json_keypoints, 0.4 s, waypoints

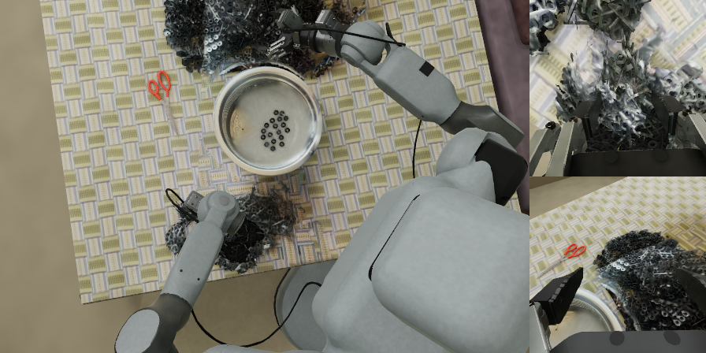R 538 -362 256, 82 13 -56, 15 -99 -1, 100. L 348 104 35, -1 7 -100, 5 -100 -7, 56. Camera 216 101 1482, 8 -13 -99, -82 -58 1
{"right": {"points": [439.7, -377.3, 323.2, 529.2, -302.2, 257.1, 547.3, -421.2, 255.9]}, "left": {"points": [349.7, 95.2, 154.9, 349.9, 66.1, 32.4, 346.5, 141.5, 37.9]}}

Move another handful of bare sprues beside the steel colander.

{"right": {"points": [440.6, -377.3, 324.2, 530.1, -302.2, 258.0, 548.2, -421.2, 256.9]}, "left": {"points": [348.6, 96.9, 152.9, 349.3, 57.4, 29.7, 344.8, 153.5, 36.6]}}
